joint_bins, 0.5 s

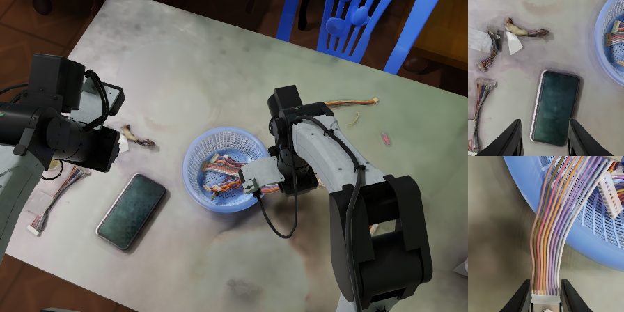R joints 16 108 73 -57 0 -94, 318 -139 50, -3 -1 -100, 94 34 -3, 22. L joints -5 80 78 -67 3 9, 305 191 216, 35 -9 -93, -26 -97 0, 34. Camera 0 -42 872, 42 2 -91, 4 -100 0

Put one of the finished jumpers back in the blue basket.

130 122 153 107 129 131 37 128 128 128 128 128 128 88
